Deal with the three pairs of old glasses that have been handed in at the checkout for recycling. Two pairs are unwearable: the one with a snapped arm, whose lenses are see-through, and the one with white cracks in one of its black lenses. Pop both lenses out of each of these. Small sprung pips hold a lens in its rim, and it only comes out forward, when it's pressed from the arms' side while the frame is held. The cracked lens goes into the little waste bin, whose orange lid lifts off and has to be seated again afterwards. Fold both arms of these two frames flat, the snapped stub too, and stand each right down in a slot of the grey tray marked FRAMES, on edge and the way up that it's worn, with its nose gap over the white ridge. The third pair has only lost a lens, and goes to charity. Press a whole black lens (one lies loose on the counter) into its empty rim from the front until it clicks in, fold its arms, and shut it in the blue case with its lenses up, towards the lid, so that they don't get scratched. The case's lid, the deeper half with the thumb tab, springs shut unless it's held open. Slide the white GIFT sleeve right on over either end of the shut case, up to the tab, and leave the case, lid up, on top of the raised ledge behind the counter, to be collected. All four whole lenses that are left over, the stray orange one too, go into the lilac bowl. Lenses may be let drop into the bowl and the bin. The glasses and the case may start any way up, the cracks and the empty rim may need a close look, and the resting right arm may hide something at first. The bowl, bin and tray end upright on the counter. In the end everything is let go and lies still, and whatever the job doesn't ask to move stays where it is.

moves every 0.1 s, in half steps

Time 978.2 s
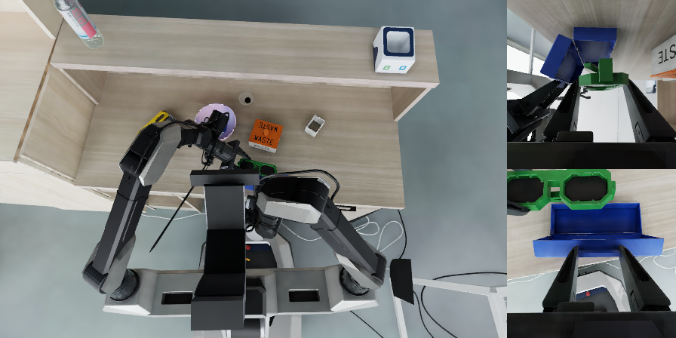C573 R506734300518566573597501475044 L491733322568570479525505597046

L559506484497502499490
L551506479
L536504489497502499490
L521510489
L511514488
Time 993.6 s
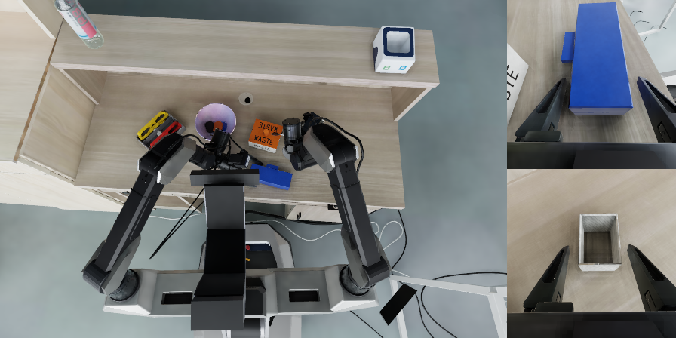C573 R553743364551551569579502439066 L500747318588541476473501404080

R510512508 L514510500
R508512509 L513508499
R507514507 L513508499
R509514506 L513506499
R508512505 L512506500
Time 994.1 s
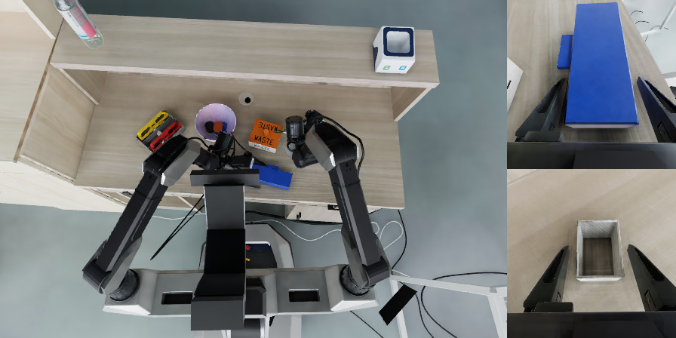C573 R555745366551551569579502439066 L503748317588541476473501404080

R504508502499500498460 L507504503502500499460
R500506500499500498460 L502502503502500499460
R499506498497500499460 L499502503500498500460
R499504498497500499460 L499500503500498500460
R499504498497500499460 L498500501500500500460
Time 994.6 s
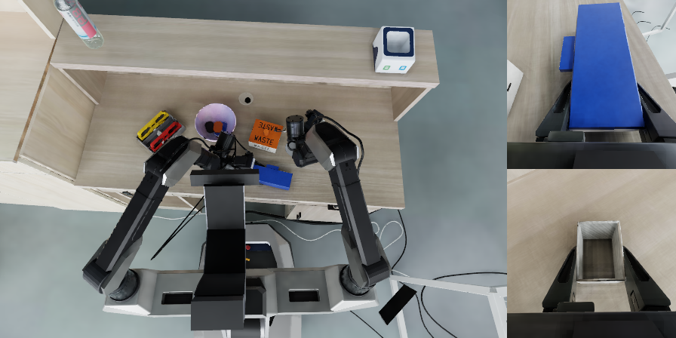C573 R555745367552551569579502439044 L504749318588541476473502404055

R498504497498500501460 L498500501500500500460
R500504496
R500504496
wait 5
R501490497 L501486502
R500476500 L501472502
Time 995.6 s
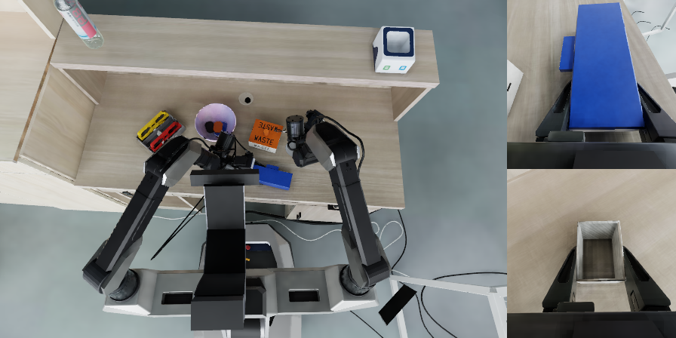C573 R555745366552552568579501439044 L504749317588542476474501404055

R492446498502496506490 L489440509499496498490
R483422499507494515490 L482410521497492495490
R460402500513490535490 L466386548496486486490
R441400497514484548490 L450380563494482480490
R440398491516482551490 L437388569493478481490
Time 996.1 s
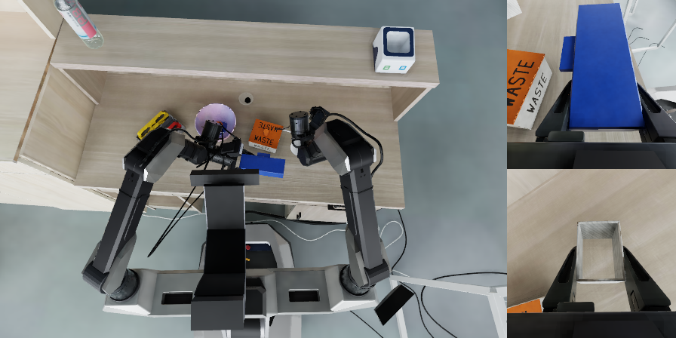C573 R548732362531562572581522446044 L495731324592535482484492402055

R440400488516484551490 L436392567491478482490
R442402487514484552490 L438390563493480481490
R440400488516482554490 L440388562494480480490
R442402487516484551490 L439388560494480480490
R442402487516484551490 L439390560495480482490
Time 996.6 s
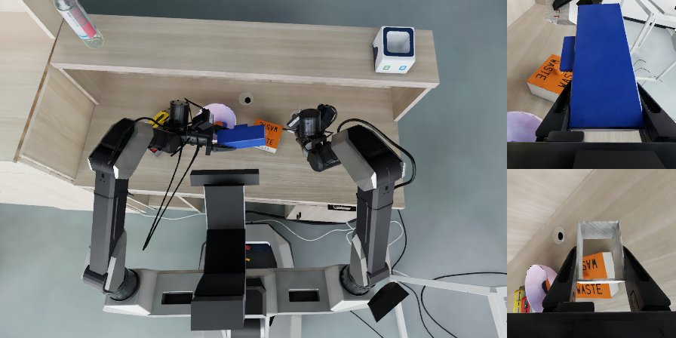C573 R533714357491562578568561460044 L479708338598521497501478402055

R439402487517482553490 L454412546500484486490
R444402486516484551490 L468432532504490491490
R443404484516482551490 L486462511503498493490
R441404485517482553490 L498476504504500495490
R444416486514486548490 L501480502505502497490
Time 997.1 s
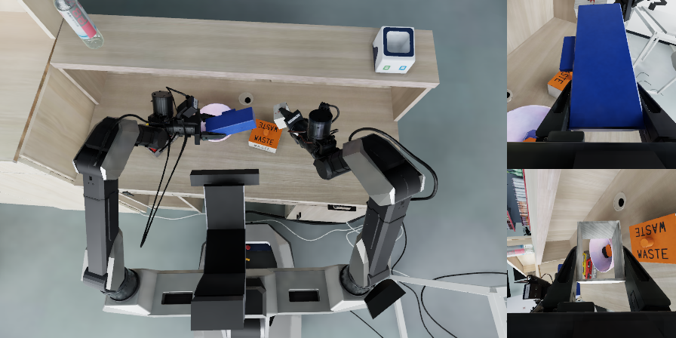C573 R518695352454542578538589474044 L473700344599517503507476403055

R444428486512486542490 L503482501508502497490
R446456489511490524490 L504480502505502497490
R454480494507496507490 L504480502507502496490
R463490498 L503484501505502497490
R471492502 L503488501
